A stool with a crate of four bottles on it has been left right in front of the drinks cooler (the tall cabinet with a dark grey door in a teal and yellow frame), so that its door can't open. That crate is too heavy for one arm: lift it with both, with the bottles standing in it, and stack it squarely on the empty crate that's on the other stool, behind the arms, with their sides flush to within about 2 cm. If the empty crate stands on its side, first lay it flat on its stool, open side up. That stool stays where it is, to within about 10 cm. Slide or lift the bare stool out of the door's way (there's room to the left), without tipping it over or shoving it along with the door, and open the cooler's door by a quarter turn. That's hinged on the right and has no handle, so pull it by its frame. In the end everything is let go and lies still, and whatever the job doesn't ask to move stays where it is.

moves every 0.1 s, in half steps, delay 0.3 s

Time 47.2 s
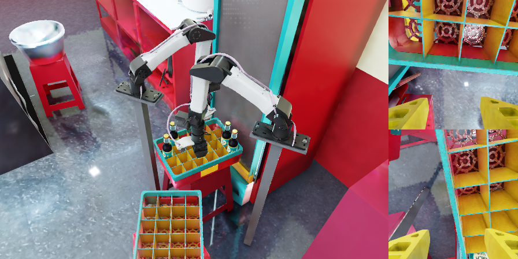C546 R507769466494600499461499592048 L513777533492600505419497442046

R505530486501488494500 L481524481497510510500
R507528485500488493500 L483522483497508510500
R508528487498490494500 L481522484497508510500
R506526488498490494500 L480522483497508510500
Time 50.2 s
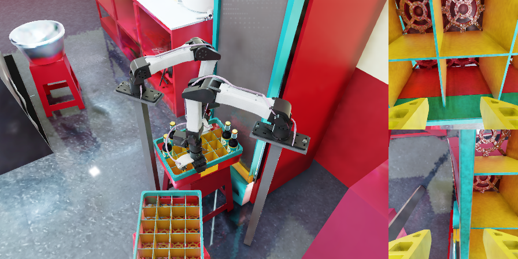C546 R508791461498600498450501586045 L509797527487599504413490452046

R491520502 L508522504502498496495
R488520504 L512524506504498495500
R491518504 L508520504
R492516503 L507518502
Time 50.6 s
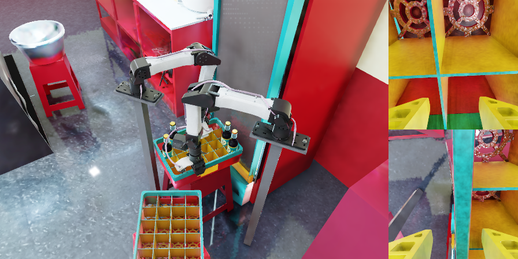C546 R507796461497600498450500586043 L510804527487599504413491451041

R492516503 L507518502
R492516503 L508518504
R492516503 L508516504
R492510503501502504460 L508510504502498496460
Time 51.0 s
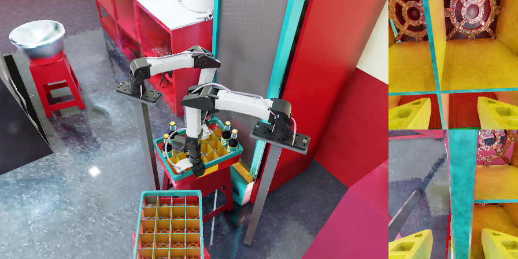C546 R507799462497600498450500586043 L510807527488599504413491451041

R492504503501502504460 L508504504502498496460
R492500503501502504479 L508500504502498496483
R494500499498502504493 L496500498
R494500499498502504492 L496500498
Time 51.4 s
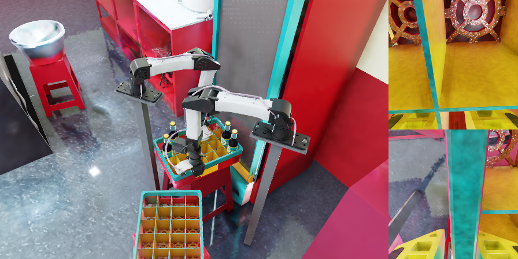C546 R506801462497600499450499586008 L512809528490599505413493451002

R494500499498502504492 L496500498
R494500499 L496500498
R494500499 L496500498
R494500499
R496500498
R496500498
R496500498
R496500498
R496500498
R499486498 L503486500
R500470500 L504470499
R503434500 L507434500
R502400503 L513400501
R505360506500506497493 L528360504500506503499
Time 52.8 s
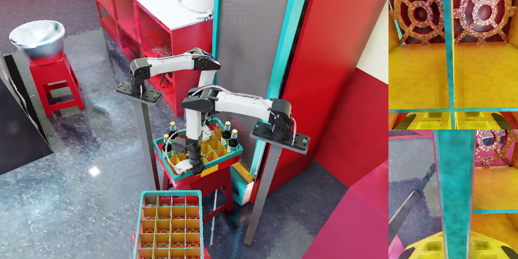C546 R507801462495600499449498586008 L511809528490599505414494450002

R500334510500510497492 L529336506499508506499
R500500500500500500492 L500500500500500500499
R500500500500500500491 L500500500500500500498
R508522501500504497493 L511558502498504494499
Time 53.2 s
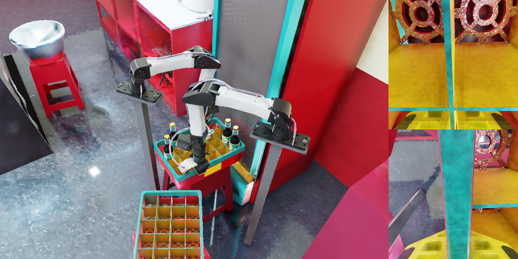C546 R512791456494599491444504583009 L513806522495600496417494445002

R514482502501500494493 L516518498497500492499
R499474513502506493492 L520490510501506494499
R489484515504510495492 L518488514504510495499
R486494515504510495492 L517488513503510498499
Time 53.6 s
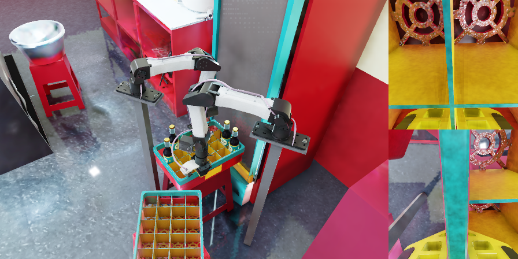C546 R513795455492599490440504580008 L511808521494600495419492442002

R491494514504510495492 L518488511503510498499
R493488515504510495492 L517488513503510498499
R497484512502510493493 L517486510502508496499
R497482512502508493493 L519486509500508497499
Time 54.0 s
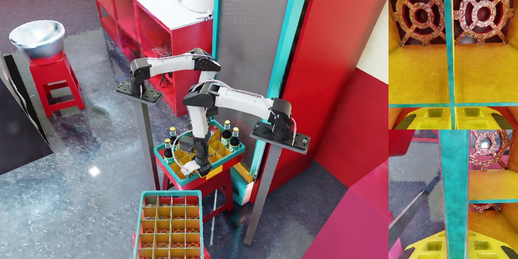C546 R513797455492599490441504580008 L511808521494600497419493442002

R497482512502508493492 L516488508500508497499
R501482512502508493492 L518488507500506497499
R503482510502506493492 L518488507500506497499
R504482509502506493492 L516488505
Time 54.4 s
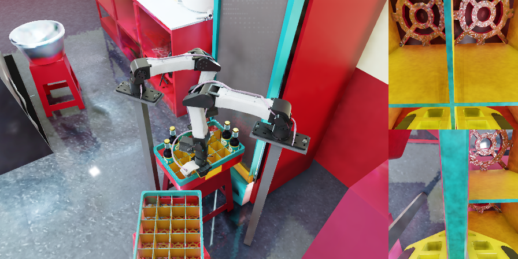C546 R512797455492599490441503581008 L511808521494600497418493443002

R503484510502504493492 L516488505
R502484509502504493492 L514490505
R502486509504502495492 L510490503
R502488506 L507494502
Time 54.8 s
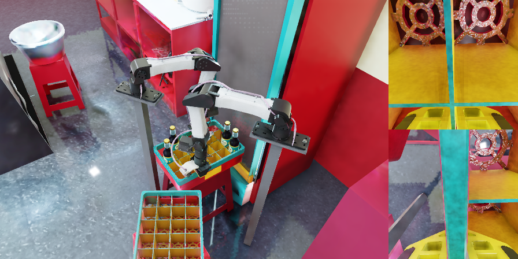C546 R512797456492599490443503582008 L512808521494600497417493444002

R501490504 L501496502
R500494503
R500496503 L494500499
R497496502 L492502499
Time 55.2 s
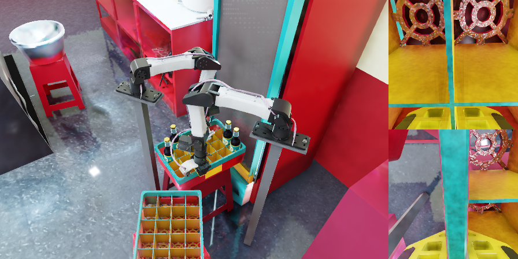C546 R512795456493599491445504583008 L514807522496600497416495446002

R497496502 L492502499
R497498502 L492502499
R497498502 L493502500
R498498504 L493502500
R498498504 L493502500
R496498505 L493502500
R496500505 L493502500
R495500506 L494502499
R496500505 L494502499
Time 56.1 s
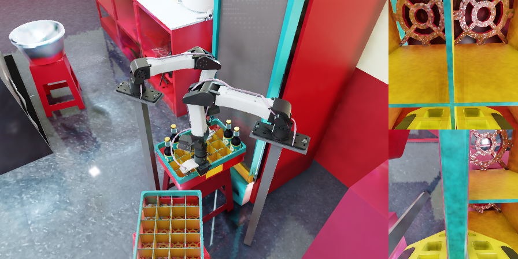C546 R512795456494599490445505583008 L514807522496600496416495446002

R496500505
hold
hold
hold
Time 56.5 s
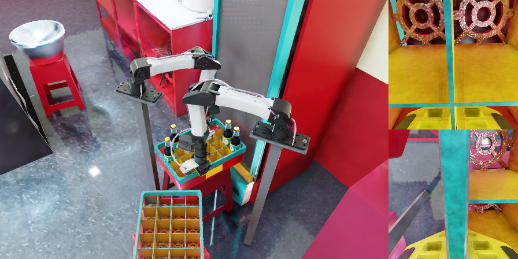C546 R512795456494599490444505583008 L514807522495600496416494446002

R501492502 L500492500
R501486502 L500482500504498502499
R498472504506502501492 L501464502505498504499
R499462506506502501492 L505452504506498505499
R504446505507502500493 L512434503508500504499
R506436505507504500492 L518422504509500506499
R508424504507504500493 L518408501509500506499
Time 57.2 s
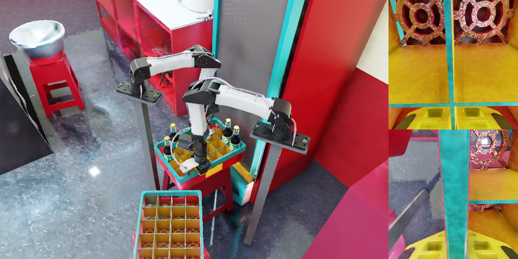C546 R512791456494599491443504582008 L512803522494600496417493444002

R508418504508504501493 L518402501509500506499
R508412501508502501493 L516394498510498507499
R512408496507502500493 L515392494510496507499
R513404488507498500493 L512388486512494509499
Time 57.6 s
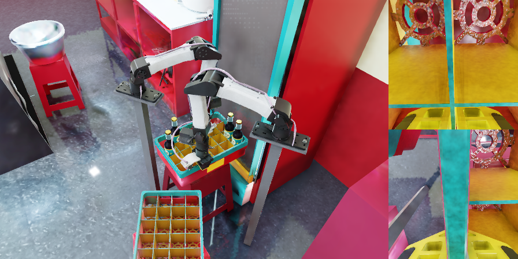C546 R514781456495600493443503582008 L515792522493600498417493444002

R517402483507496500493 L509384478510490510499
R514426462507490500493 L492412459509486508499
R509452448506486498493 L476438443508480507499
R504478445504484499493 L468466439508478507499
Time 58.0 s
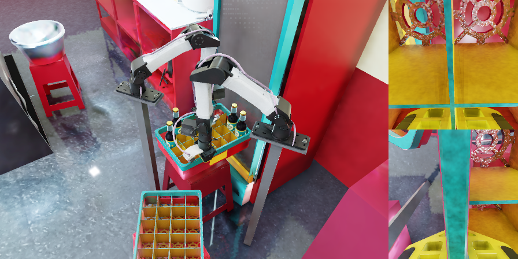C546 R518762454494600495442501581008 L517772520491600500418493443002

R498494440503482500492 L459486434505476506499
R498504437501482502493 L459494431504476505499
R501508434501482502492 L464496427504476502499
R504510430500482500493 L469496424504476499499
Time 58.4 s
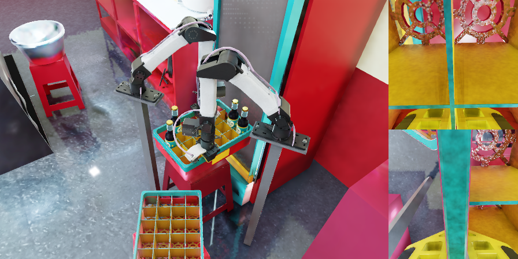C546 R519755444495600497435499576008 L512765510489599501423492436002

R506510431500482497492 L470498422506476498499
R506510431500482497492 L470498422505476496499
R504510455499488498492 L487498448505480496499
R502510456499486498492 L484500447503480498499
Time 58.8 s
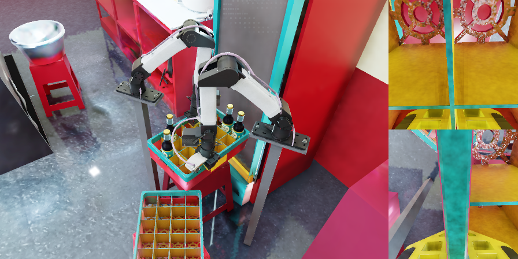C546 R519755433495600498427498569008 L505764498486599500431491429002

R501510450499484498492 L480500443503480498499
R499512438499482498492 L471500427503476498499
R495512449498486501493 L479500441503480498499
R492514449498486501493 L473502440502480499499
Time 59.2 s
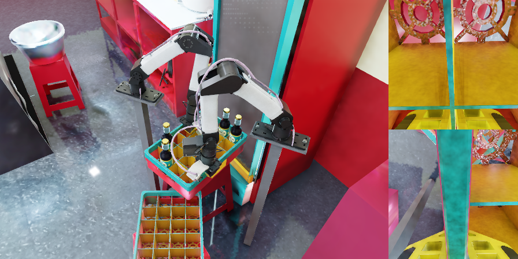C546 R520755426496600498422498562008 L501764489487599500437492423002

R491514447498484501493 L471502437502480499499
R492516439498482501493 L466504426503476498499
R491518450497486502492 L475504439502480499499
R489520451497486502492 L472504439502480499499
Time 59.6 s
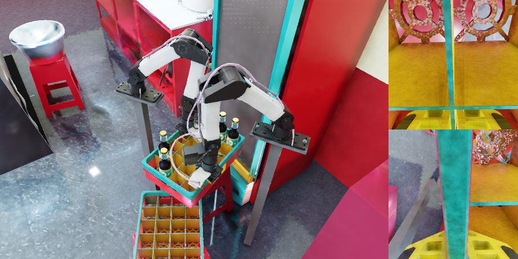C546 R521755418497600498417499556008 L496764479487599500444492418002

R489522448498486501493 L471506437503480498499
R491522440498482501492 L467506425503476498499
R491522450498486504492 L473506440502480499499
R489524448498486504492 L471506440503480500499
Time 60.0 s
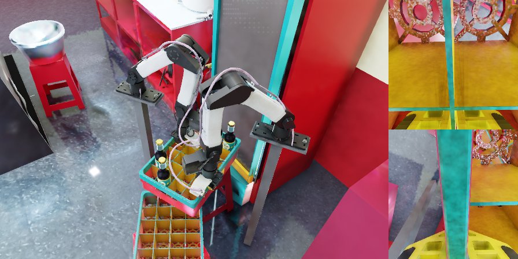C546 R521754411498600497413499549008 L492764470487599499450492414002

R489524448498486504492 L471508437503480500499
R488526437498484501492 L464508424504478499499
R485524446497488502492 L471508437503482500499
R484524445495488504492 L468510436503482500499
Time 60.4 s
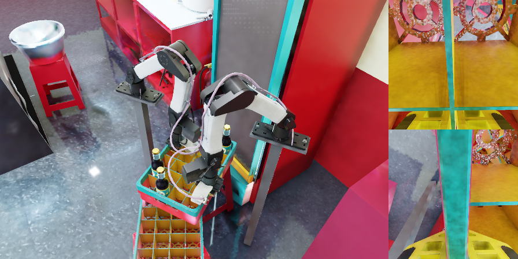C546 R521754403498600497409500542008 L487764460487599498458493410002

R487526445495486504492 L468512432503480500499
R489528438497482502492 L465514422502476499499
R488526447494486502492 L471514434502480499499
R486526443494486502492 L471516430500480500499
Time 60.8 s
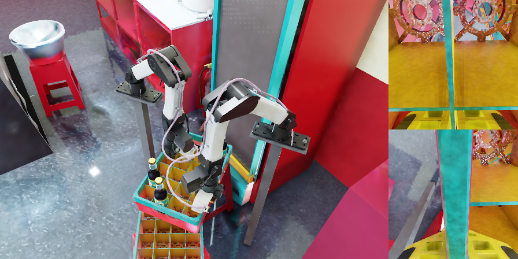C546 R521755396498600498406499533008 L481763449487599498466493406002

R486526441494486502492 L470516425502480499499
R486528433496482501492 L467516415502478499499
R487524442494486502492 L472514429502480499499
R485524442492486503492 L471516427500480500499
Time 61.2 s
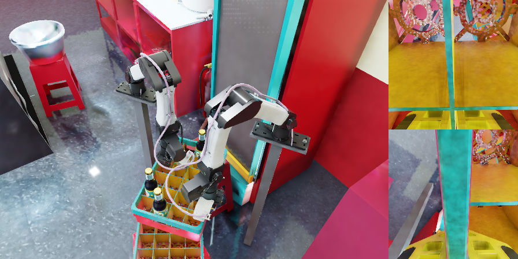C546 R520755389499600498403499525008 L477764439488599497474494404002

R483528440492484503492 L469518424501478502499
R483532433494482502492 L466522413503476500499
R481528440492486503492 L470518425501480502499
R478530439492486503493 L466520423500480503499
